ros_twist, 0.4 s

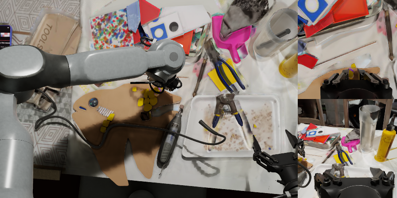R 284 -337 199, 76 20 -61, 25 -97 -1, 89. L 423 -34 41, 0 0 -100, -34 -94 0, 24. Camera 169 -16 1230, 17 2 -99, 10 -100 0

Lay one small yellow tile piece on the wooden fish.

right_twist: {linear: {x: 0.000, y: 0.000, z: 0.000}, angular: {x: 0.00, y: 0.00, z: 0.00}}
right_gripper: {position: 0.089}
left_twist: {linear: {x: -0.002, y: -0.006, z: -0.012}, angular: {x: -0.01, y: -0.01, z: -0.16}}
left_gripper: {position: 0.025}
